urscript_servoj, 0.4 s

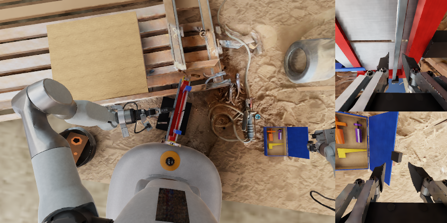R joints -23 7 -54 72 63 -35 -5, 275 -722 192, 8 -32 -94, 22 -92 33, 41. L joints 165 57 -50 -87 20 9 -71, 346 27 311, 31 -95 -10, 1 10 -99, 23. Camera 258 37 1233, 8 1 -100, 13 -99 0
servoj([-0.4053, 0.1235, -0.9425, 1.2581, 1.0989, -0.6043, -0.0878]) # right
rq_move(143) # right
servoj([2.8783, 0.9974, -0.8786, -1.5211, 0.3425, 0.1622, -1.2331]) # left
rq_move(192) # left

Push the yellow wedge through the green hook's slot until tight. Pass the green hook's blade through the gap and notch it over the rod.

servoj([-0.4621, 0.0529, -1.0092, 1.4082, 0.8811, -0.4464, -0.0645]) # right
rq_move(142) # right
servoj([2.8615, 0.9473, -0.8365, -1.5290, 0.3774, 0.1557, -1.2680]) # left
rq_move(189) # left
